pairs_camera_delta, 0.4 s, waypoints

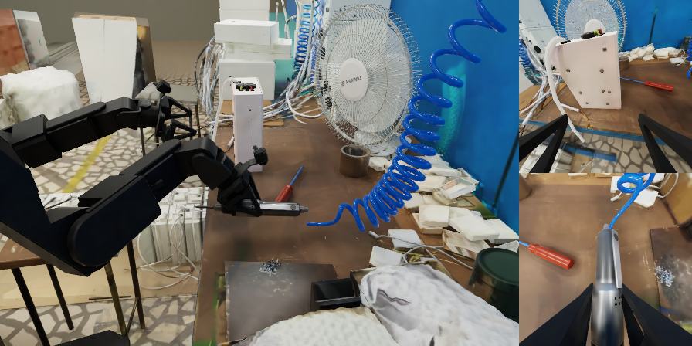R -6 75 857, 66 66 37, 2 47 -88, 39. L -193 -139 1059, 91 11 39, 25 62 -75, 99. Camera 546, 0 -88 -48

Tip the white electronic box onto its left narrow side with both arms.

R: position x=-5 y=-34 z=+38 rotation rx=+0.7 ry=-12.2 rz=-7.0 grip=-39 | L: position x=+9 y=-18 z=+56 rotation rx=+13.5 ry=+4.3 rz=+3.7
